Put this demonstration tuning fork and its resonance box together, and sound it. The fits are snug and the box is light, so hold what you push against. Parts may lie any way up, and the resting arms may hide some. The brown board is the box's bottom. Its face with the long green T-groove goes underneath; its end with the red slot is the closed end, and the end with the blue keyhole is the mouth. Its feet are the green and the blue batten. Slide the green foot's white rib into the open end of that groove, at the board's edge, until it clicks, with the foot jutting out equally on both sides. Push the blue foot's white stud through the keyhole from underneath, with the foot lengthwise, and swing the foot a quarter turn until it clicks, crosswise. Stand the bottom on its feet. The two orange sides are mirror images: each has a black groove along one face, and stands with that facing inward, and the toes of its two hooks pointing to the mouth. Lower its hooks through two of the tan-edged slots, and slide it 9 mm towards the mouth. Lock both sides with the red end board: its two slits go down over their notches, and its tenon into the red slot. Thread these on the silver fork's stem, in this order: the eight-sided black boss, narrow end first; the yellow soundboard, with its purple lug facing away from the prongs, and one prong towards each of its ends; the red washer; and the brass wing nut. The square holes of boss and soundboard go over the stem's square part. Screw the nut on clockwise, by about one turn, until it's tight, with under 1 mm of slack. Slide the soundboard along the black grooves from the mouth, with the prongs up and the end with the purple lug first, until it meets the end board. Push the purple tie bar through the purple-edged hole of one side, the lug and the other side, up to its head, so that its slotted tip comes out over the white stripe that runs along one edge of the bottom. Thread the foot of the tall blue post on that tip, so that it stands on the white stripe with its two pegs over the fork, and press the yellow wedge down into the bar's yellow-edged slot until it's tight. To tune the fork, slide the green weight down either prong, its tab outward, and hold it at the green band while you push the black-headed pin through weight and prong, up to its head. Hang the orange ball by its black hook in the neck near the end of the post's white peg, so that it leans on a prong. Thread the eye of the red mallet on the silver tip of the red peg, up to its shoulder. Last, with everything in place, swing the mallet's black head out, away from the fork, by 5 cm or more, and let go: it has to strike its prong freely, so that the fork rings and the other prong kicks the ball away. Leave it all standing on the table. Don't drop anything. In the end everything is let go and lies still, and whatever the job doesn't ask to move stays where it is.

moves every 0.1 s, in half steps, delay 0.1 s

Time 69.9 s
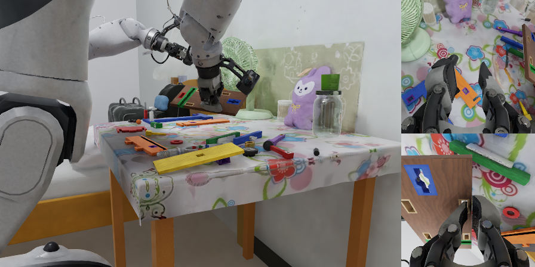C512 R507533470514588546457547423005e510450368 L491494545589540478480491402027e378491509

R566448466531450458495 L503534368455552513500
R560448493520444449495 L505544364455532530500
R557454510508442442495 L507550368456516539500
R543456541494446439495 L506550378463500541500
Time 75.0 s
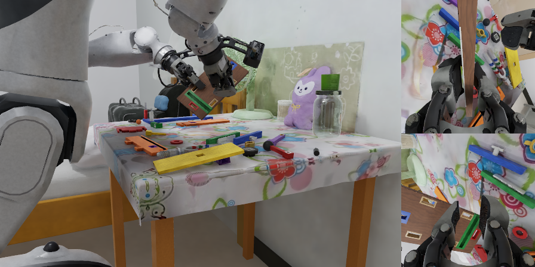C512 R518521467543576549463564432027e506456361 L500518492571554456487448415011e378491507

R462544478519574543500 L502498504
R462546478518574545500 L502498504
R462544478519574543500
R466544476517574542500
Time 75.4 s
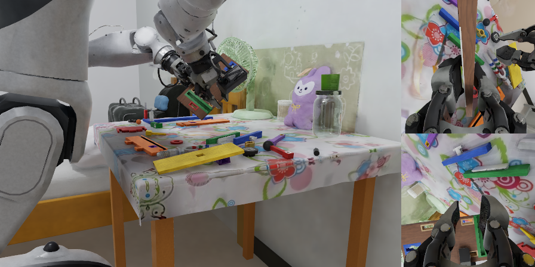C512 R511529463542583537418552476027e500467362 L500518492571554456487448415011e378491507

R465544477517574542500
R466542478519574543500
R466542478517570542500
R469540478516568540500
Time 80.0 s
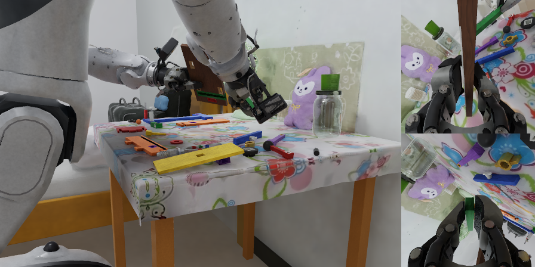C512 R534529449543562565420560495012e488461336 L500513490587508452459566437011e368484519

R552480553505436443490 L497504494543520458490
R538486566506444450490 L499502495530514471490
R528488567506450457490 L499502497519510483490
R509486561504464470490 L499500497509504492490
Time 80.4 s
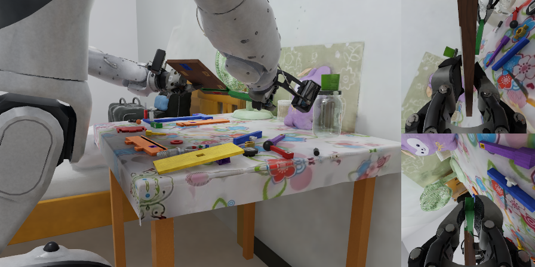C512 R542526457532547582453583471012e492461340 L499512489582500443473589462011e373483524

R499484553503476479490
R485482542503486490490 L499502497
R480484530 L498502496
R486486517 L498502496
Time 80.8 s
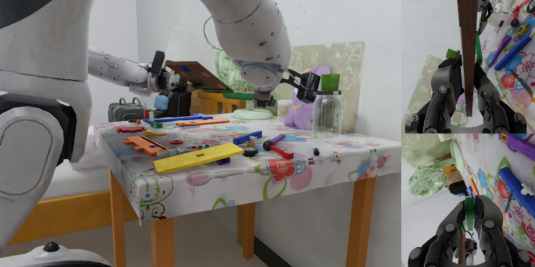C512 R543524467522541588473590465012e496463348 L499512489581499441476591466011e374483524

R491490508
R498494503
R498494503
R498494503
R498496503
R498496503
R496496502
R496496502
R497496501
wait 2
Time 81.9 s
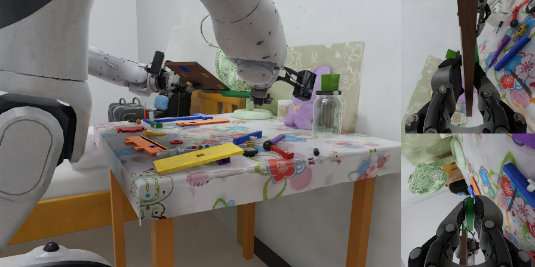C512 R541523469522541589473590465012e496463348 L499513489581499441476591466011e374483524

R499496502
R497494501501500498490
R497492501
R497492501499502497490
R496494502
R494496503
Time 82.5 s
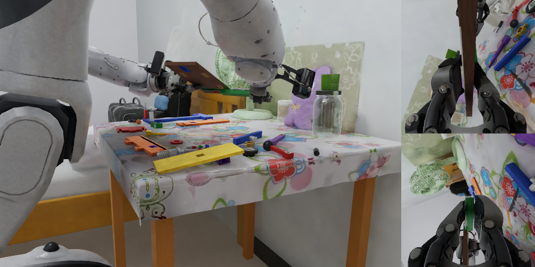C512 R541521470523541588474590466012e496463348 L499512489581499441476591466011e374483524

R490498506
R486500508
R486500508
R488500509
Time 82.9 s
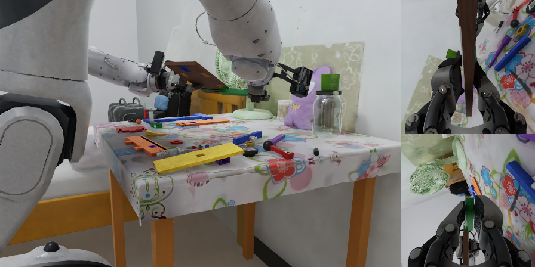C512 R540521470524541588474590465012e496463348 L499512489581499441476591466011e374483524

R489500507
R489500507
R490500506
R490500506
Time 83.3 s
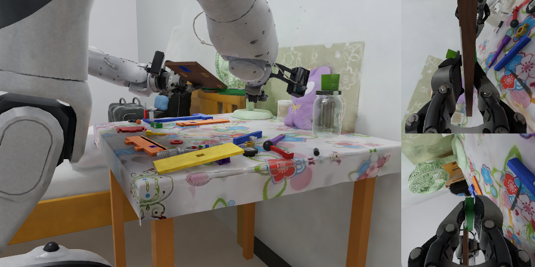C512 R538521471524541588474590465012e496464348 L499512489581499441476591466011e374483524

R492500507
R491500508
R492500507
R493498505
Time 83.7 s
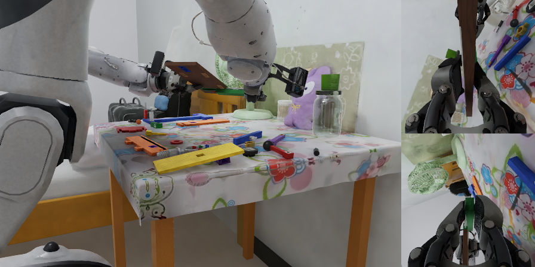C512 R538521472524541588474590465012e496464348 L499513489581499442476591466011e374483524

R493498505
R494498503
R494498503
R495498504
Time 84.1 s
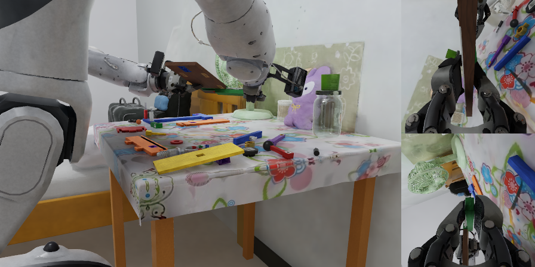C512 R537521472524541588474590465012e496464348 L499513489581499441476591466011e374483524

R496500502
R496500502
R496500502
R496498502
hold
R494500506
R491500508
R480500514
R473498519
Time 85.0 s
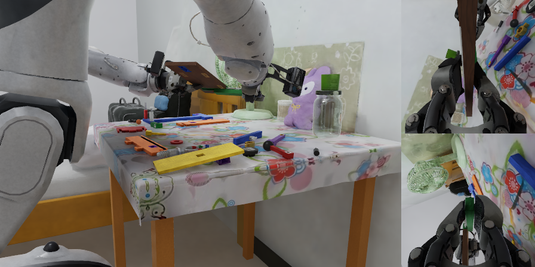C512 R536521473524541588474590465012e496464349 L499513489581499441476591466011e374483524

R468498523
R469498521
R469500521
R469500521
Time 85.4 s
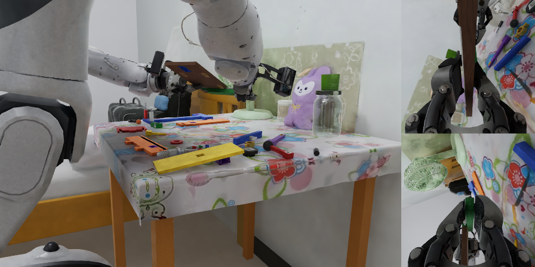C512 R531521477524541588474590465012e496466350 L499513489581499441476591466011e374483524

R468500523
R469500521
R469498521
R463498525
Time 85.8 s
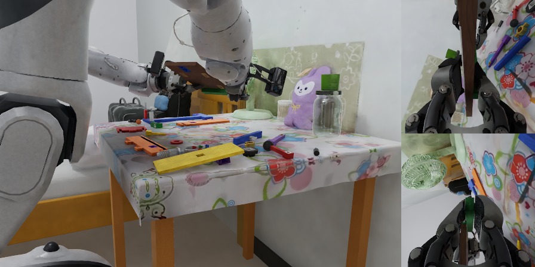C512 R527521480525541588474590465012e495467352 L499513489581499441476591466011e374483524

R466498522
R470498520
R478498515
R481498512
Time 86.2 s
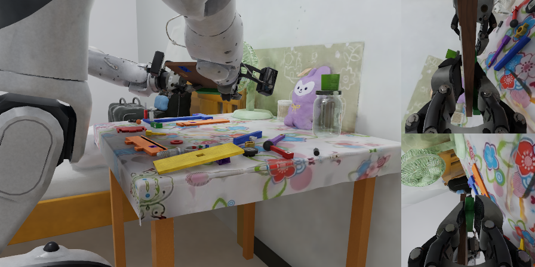C512 R522521484524541588474590465012e495469354 L499513489581499441476591466011e374483524

R485498510
R486498508
R489498507
R493498505
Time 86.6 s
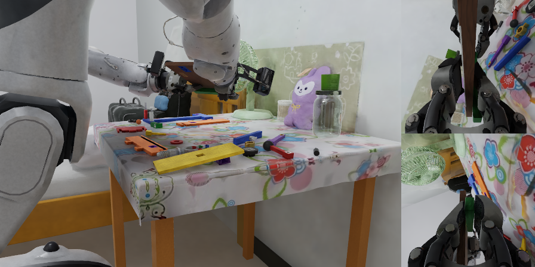C512 R520521485524541588474590465012e495470355 L499513489581499441476591466011e374483524

R494498503
R494498503
R494498503
R496498502
R496498502
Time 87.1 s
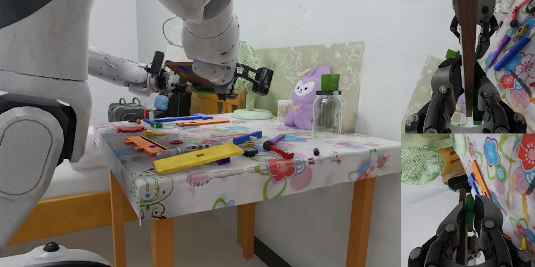C512 R520521485524541588474590465012e495470355 L499513489581499441476591466011e374483524

R496498502
R496498502
R496498502
R496498502
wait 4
R497500501502498501514
R497500501502498501511
R498500499502500501508
hold
R495490476
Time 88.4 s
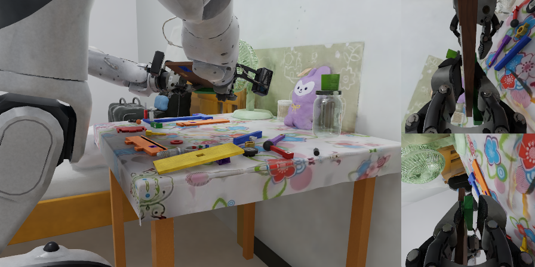C512 R519521485523540589474590466021e495469354 L499512489581499441476591466011e374483524

R489480455501498498500
R497482450498490492500 L501500503499502497490
R509490452493484484500 L499500506
R532500477486468473506 L491498527502502497490
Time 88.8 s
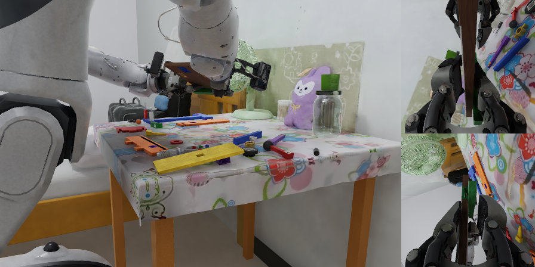C512 R516517479519539590479591465022e495466349 L498513489580499441476591466011e374483525

R545510498482454464506 L481496545502502492490
R565518512470448455500 L484498551501498498490
R566526517462444450500 L486500540498496508490
R568530523456446449500 L491498520
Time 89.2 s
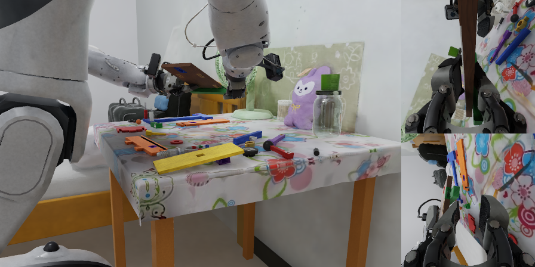C512 R522521479498553585519584449027e502459355 L495513496580498440477591466011e373481527

R568540523449452448500 L498496508
R564550525443458446500 L501496503
R561558526439464446500 L501496503
R550556525446476450500
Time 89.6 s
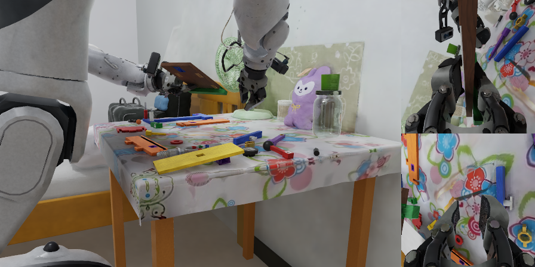C512 R534532482498583556564544437027e510451376 L495513497580499441476591466011e371480528

R544552523453484454500
R529540514463490467500
R521524512476496477500
R516510505488500489500
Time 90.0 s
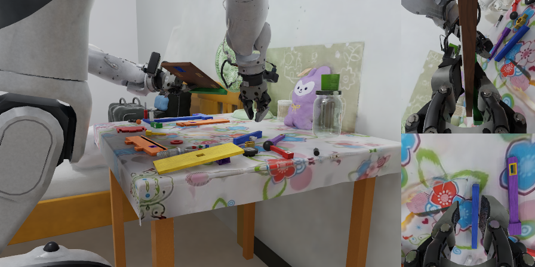C512 R540542485518594529578505437027e510448398 L495513498581499441476591466011e371480528

R512502500
R511498497
R511498497
R509498496
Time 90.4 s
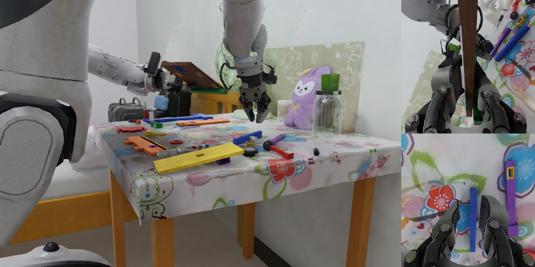C512 R541543486520594526578500438027e509447402 L495513498581499441476591466011e371480528

R509498496
R509498496
R509498496
R509498496
R509498496
R507498495
R505500496
R504500498
hold
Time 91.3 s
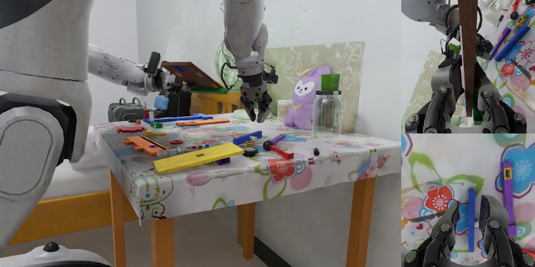C512 R542543486521594526578500437027e509448402 L495513498581499441476591466011e371480528

hold
R504516500
R507532504503502499500
R508548507
R506558510
R505542507
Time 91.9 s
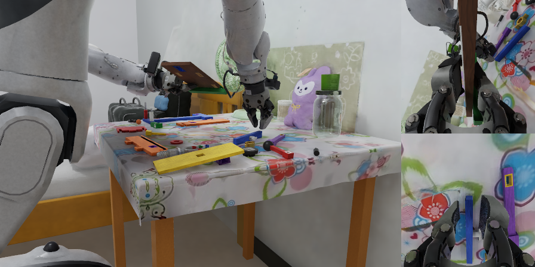C512 R544549487522594527577500437027e507451404 L495513498581499441476591466011e371480528

R497524505
R498508503501500498473
R499504502500500500473
R497504501500500500485
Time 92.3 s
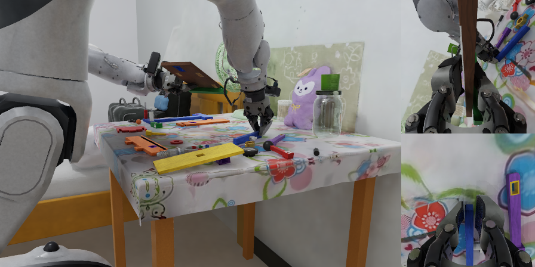C512 R545553488522594527577500436015e505454408 L495513498581499441476591466011e371480528

R498504499500500500489
R498504499500500500489
R498504499500500500489
R498504499
R498504499
R498504499
R498504499
R498504499
R498504499
R497504498
R497502498
R497502498
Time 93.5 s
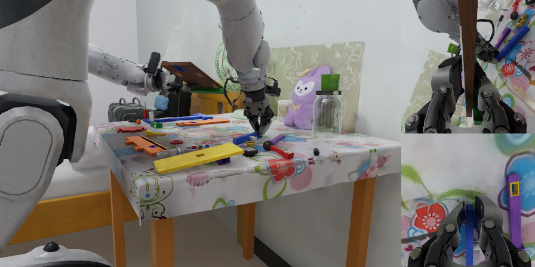C512 R545553488522594527577500436012e505454408 L495513498581499441476591466011e371480528

R497504498
R497504498
R497490498 L495500509495494501490
R497476498 L490500517488490505490
R500446500503498506490 L479502532470482515490
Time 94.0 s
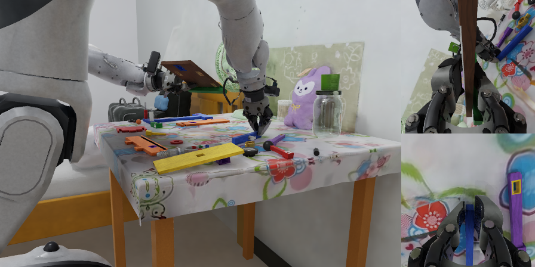C512 R544553488522594527577500436012e505454407 L494512498581498442476590464011e371480528

R502422501507498511490 L475500543459474523490
R500406504516498525490 L474502533446470533490
R492400507525498537490 L476500518435470541490
R492378507537500547490 L484496495430474545490
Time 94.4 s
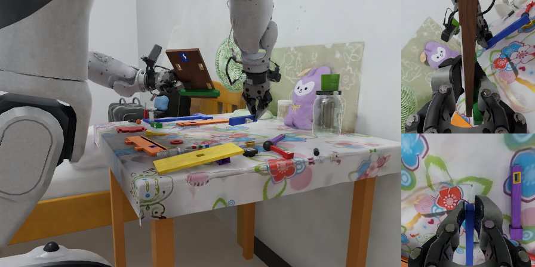C512 R540538489506594534578517439012e510446400 L490512507592499461471565430011e361478523

R485362505547498555490 L492496482431480548490
R488354505557500554490 L497492468431490548490
R485358505564504553490 L501492466428496549490
R478372501570506550490 L503490467432502546490
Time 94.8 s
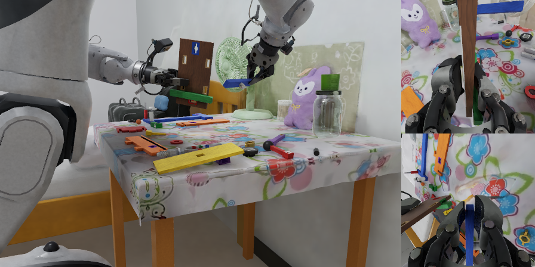C512 R535510492472570565562565457012e513444386 L489513503594517469467508406011e355478517

R476384502575508546490 L503490467435508541490
R477404500572510535490 L507488467437514537490
R478420501567514527490 L508490466436518535490e543518518
R483450502549512519490 L513492454432524530490e558520520
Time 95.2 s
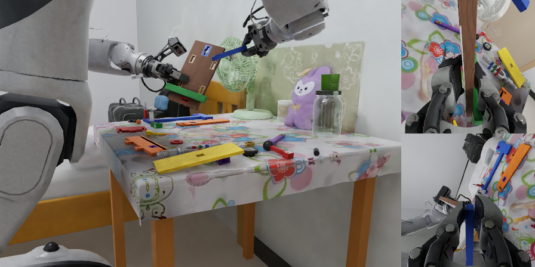C512 R530488494462523589540591493012e511452375 L488511496585526454468458415011e358480516

R487476502535508511490 L517494438428526528490
R500502504519504507490e485534510 L528494419432528521490
R508524507505502503490e488526521 L537494404438528515490
R506516506 L533496415456520509490
